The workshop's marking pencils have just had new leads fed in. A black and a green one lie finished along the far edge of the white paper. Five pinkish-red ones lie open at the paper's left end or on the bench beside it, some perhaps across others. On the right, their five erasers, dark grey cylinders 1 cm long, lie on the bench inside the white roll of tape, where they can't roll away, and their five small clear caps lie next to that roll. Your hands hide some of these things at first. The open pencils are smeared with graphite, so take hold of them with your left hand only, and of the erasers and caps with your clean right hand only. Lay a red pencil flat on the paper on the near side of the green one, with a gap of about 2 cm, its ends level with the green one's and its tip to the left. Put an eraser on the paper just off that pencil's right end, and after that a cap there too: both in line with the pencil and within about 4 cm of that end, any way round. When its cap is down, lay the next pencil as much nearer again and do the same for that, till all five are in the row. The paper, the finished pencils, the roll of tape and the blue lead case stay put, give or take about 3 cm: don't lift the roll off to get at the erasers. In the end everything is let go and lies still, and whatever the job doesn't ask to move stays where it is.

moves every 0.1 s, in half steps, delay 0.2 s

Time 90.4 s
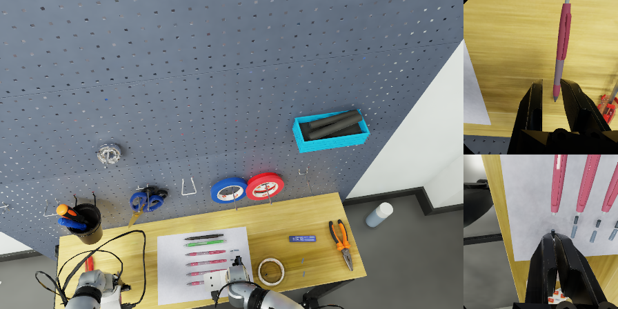C561 R503778295498599515485485598003e534715263 L418776288502600507402503478019e423699256

R492496502 L482496501
R490496501 L482496501
R490496501 L482496501502496504500
R490496501 L488496501
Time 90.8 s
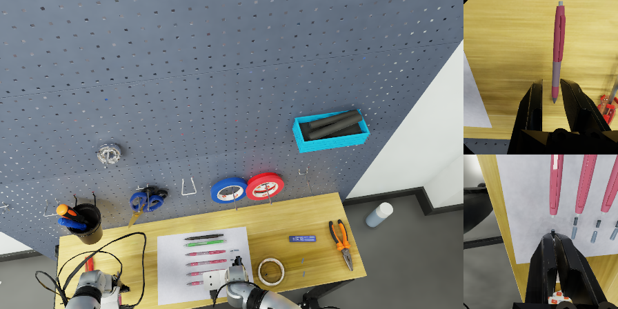C561 R503779295497599515488485598003e533715263 L417777287501600507402503480019e423699256

R492498500 L492496502
R496498500 L494498500
hold
hold
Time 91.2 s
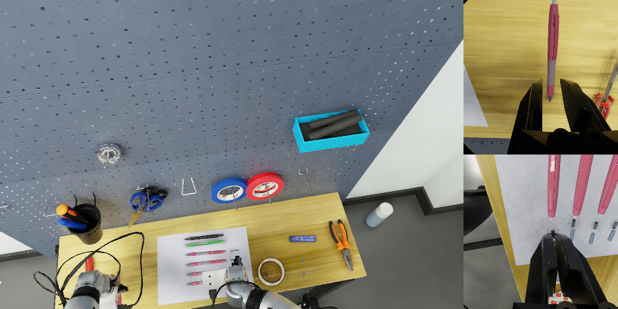C561 R502778296496599515488484598003e533715263 L416776287500600507402502479019e423699256

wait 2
R502508500
R502516500
R504520500
R504520500
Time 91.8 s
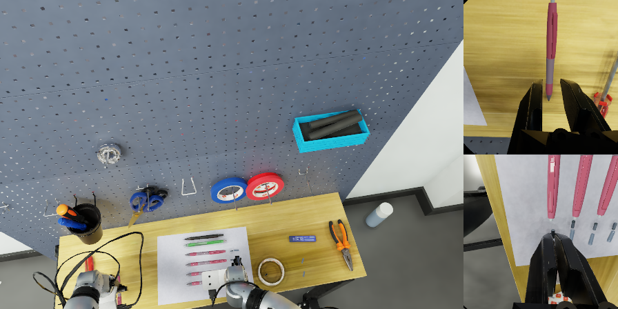C561 R502779296496599516488484598003e533716263 L416776288500600507402502479019e423699256

R502514500
R502512500
R502506500
R502504500
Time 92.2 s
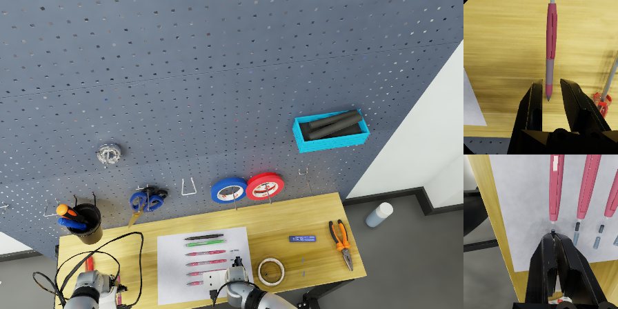C561 R503781296496599516489484598003e532716262 L416776288500600507402502479019e423699256

R500502498500500500507
R500502498500500500507
hold
hold
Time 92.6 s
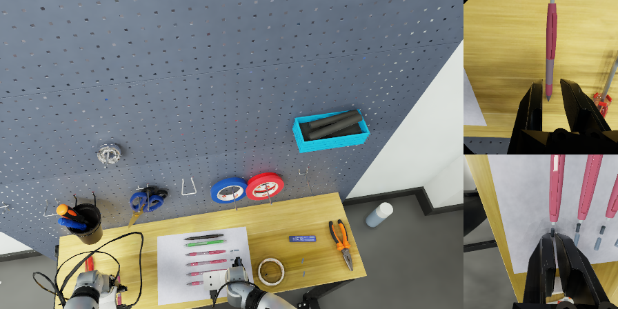C561 R503782296496599516488484598006e531716262 L416776287500600507402502479019e423699256

hold
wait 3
R500490498
R502482498
R510468497500490496500
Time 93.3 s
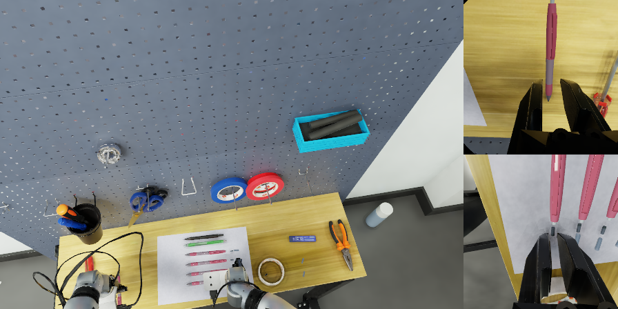C561 R503782296496599516489484598009e532716262 L416776287500600507402502479019e423699256

R522460499500480494500
R542460504503466490507
R556466505501458490507
R568478503501452490500
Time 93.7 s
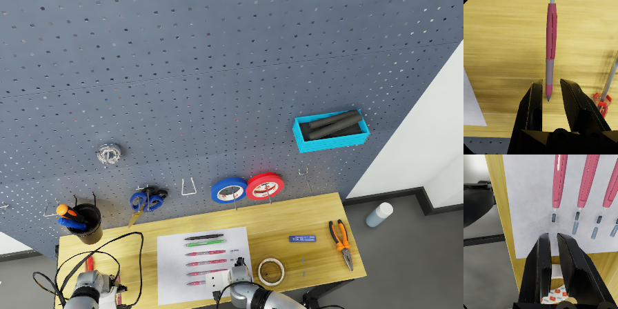C561 R506777295497599515482485597010e537714263 L416776287500600507402502479019e423699256

R568488503500450492500
R568494505500450492500
R572496508498452492500
R576496508499452490500
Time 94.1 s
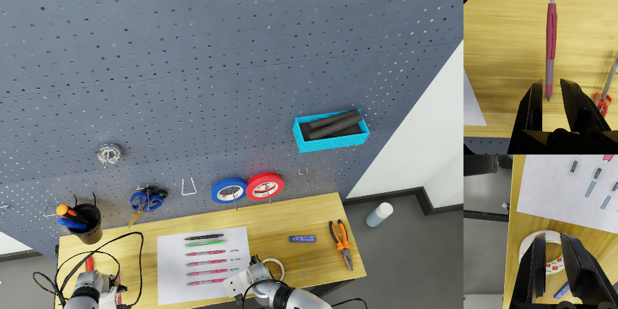C561 R521774295500599514453488588015e549707263 L416776287500600507402502479019e423699256

R580498510499452490500
R582502508499452490500
R586502508499454490500
R584504506499458490500
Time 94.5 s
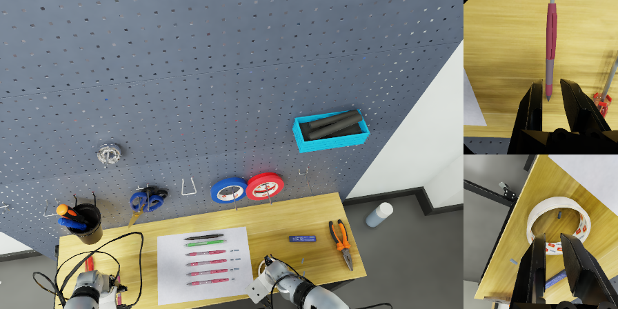C561 R533773296501599513432491573015e555701262 L416776287500600507402502479019e423699256

R578502506499464490500
R566502505499470490500
R560500505499476490500
R554500505499480490500
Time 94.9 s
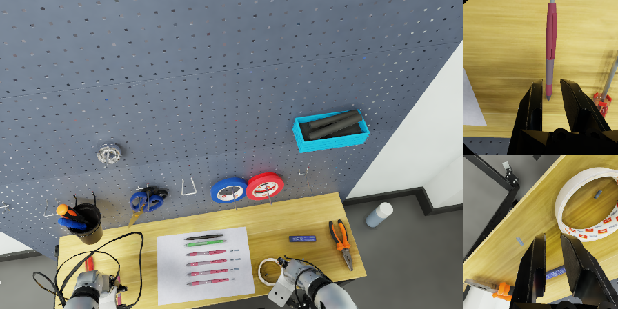C561 R546775297501599512414495552015e558697263 L416776287500600507402502479019e423699256

R550500507501484490500
R544498506500486492500
R536498506500488494500
R532498506500492494500
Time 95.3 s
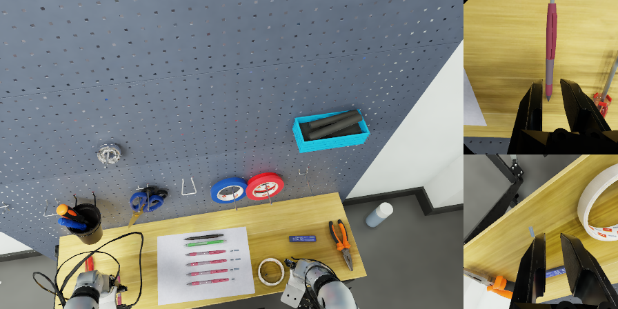C561 R551775297502599512409497542015e557696263 L416776287500600507402502479019e423699256

R530498504500490492500
R532496506500486492500
R530496506500486492500
R528496505500492494500
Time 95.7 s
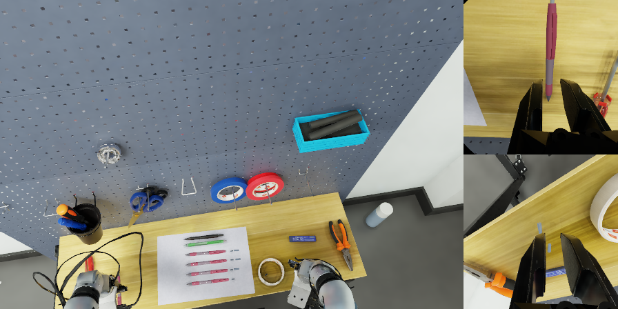C561 R554776297503599512406499534015e557696264 L416776287500600507402502479019e423699256

R520496505
R518496505
R516496505
R516494507
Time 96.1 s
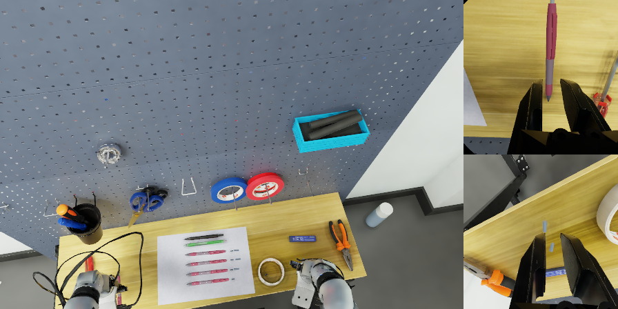C561 R556776297503599511404500529015e557696264 L416776287500600507402502479019e423699256

R516494505
R512496505
R508498502
R508498502
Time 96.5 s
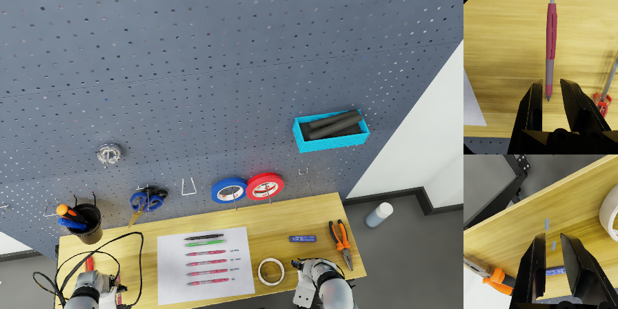C561 R556776298504599512404500529015e557696265 L416776287500600507402502479019e423699256

hold
hold
hold
hold
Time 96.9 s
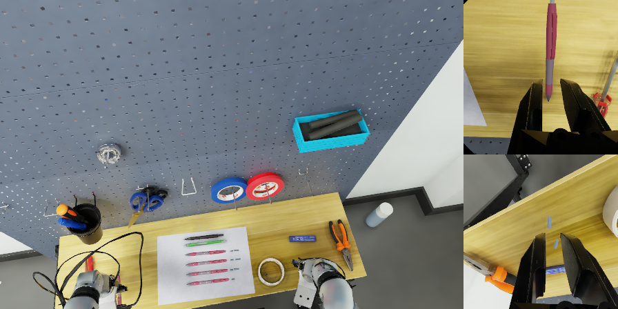C561 R557775298505599512404501529015e556696265 L416776287500600507402502479019e423699256

R502518502500498498500
R504536504
R506540504500496498500
R512534499
R514524497
R510518495
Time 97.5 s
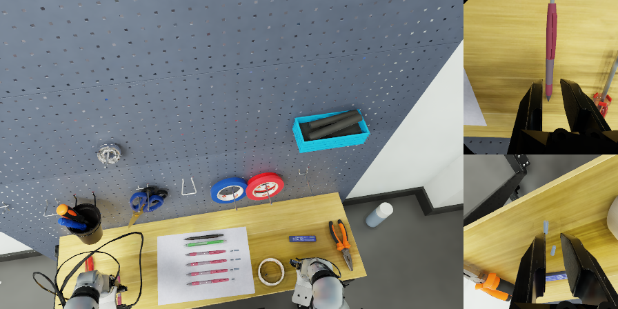C561 R557780300504599513404501527015e552700266 L416776287500600507402502479019e423699256

R508512492
R504508492
R500506492
R498506492
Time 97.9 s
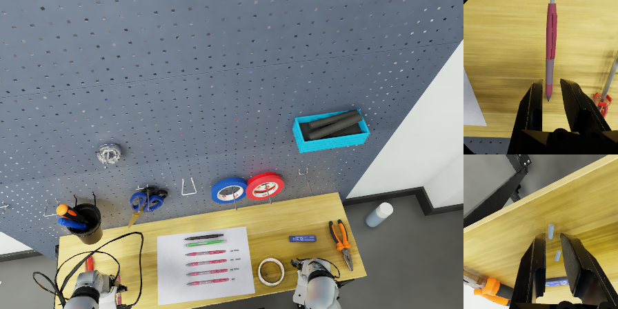C561 R558783300505599513404501528015e549703267 L416776287500600507402502479019e423699256

R498506492498498500489
R498508492496498500489
R498506494
R500504494
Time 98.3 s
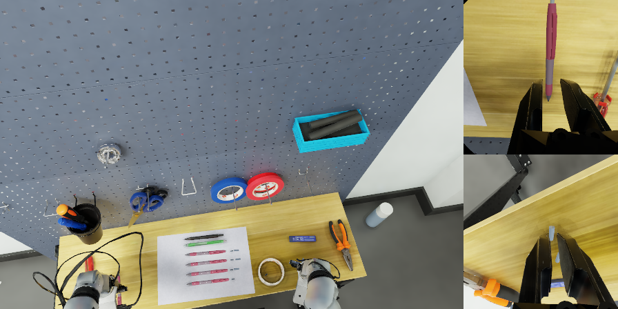C561 R558783300505599513404502527006e549703267 L416776287500600507402502479019e423699256

R498492494
R498482496
R486466497502510502506
R472456503504522504500
